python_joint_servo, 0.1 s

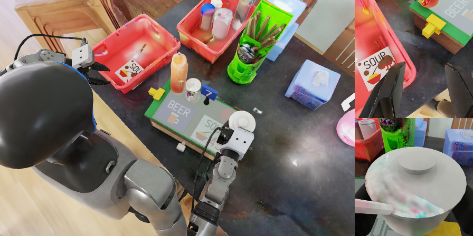R joints 20 -38 -19 -28 43 15 3, 269 -274 169, 98 3 -22, 2 -100 -3, 59. L joints 9 74 22 -35 -55 42 -39, 228 155 200, 44 -65 -62, -82 -57 2, 40. Camera -4 -202 809, 31 15 -94, 43 -90 -1
right.servo_j([0.345, -0.656, -0.336, -0.491, 0.754, 0.265, 0.055])
right.gripper.move(0.059)
left.servo_j([0.157, 1.287, 0.386, -0.605, -0.958, 0.733, -0.672])
left.gripper.move(0.040)

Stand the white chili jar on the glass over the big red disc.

right.servo_j([0.213, -0.689, -0.254, -0.424, 0.723, 0.292, 0.064])
right.gripper.move(0.044)
